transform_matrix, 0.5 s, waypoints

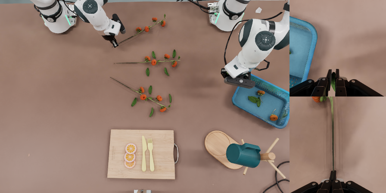R 149 -163 16, -10 17 -98, 88 48 -1, 1. L 434 449 113, -2 2 -100, -25 -97 -1, 11. Camera 862 41 1059, -34 -2 -94, 0 100 -2
right matrix: -0.468 0.878 -0.099 0.149 0.862 0.478 0.170 -0.163 0.196 -0.006 -0.981 0.016; gripper: 0.001
left matrix: 0.968 -0.248 -0.024 0.434 -0.248 -0.969 0.015 0.449 -0.027 -0.009 -1.000 0.113; gripper: 0.011

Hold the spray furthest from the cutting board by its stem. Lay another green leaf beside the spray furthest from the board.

right matrix: -0.461 0.883 -0.094 0.150 0.866 0.470 0.171 -0.163 0.196 -0.002 -0.981 0.016; gripper: 0.000
left matrix: 0.730 -0.684 -0.001 0.325 -0.684 -0.730 0.006 0.334 -0.004 -0.004 -1.000 0.123; gripper: 0.000
